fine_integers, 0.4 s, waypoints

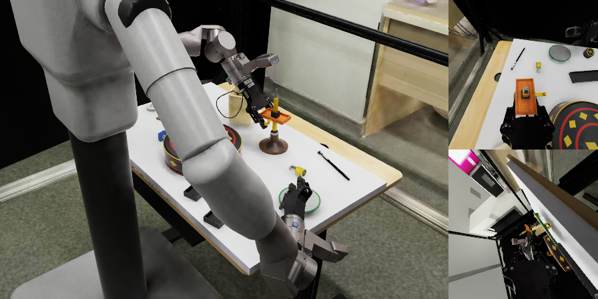R 332 -329 87, 74 67 3, -39 46 -80, 21. L 490 -56 83, 15 -68 -72, -98 -22 1, 46. Camera -359 -932 783, 51 66 -55, 79 -61 0
33187,-32886,8672,-11397,10428,-1522,2131,49006,-5584,8295,19839,-15850,8004,4585

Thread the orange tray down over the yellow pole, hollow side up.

33184,-32886,8668,-11405,10428,-1515,2161,49017,-5602,8240,19798,-15857,8111,5884
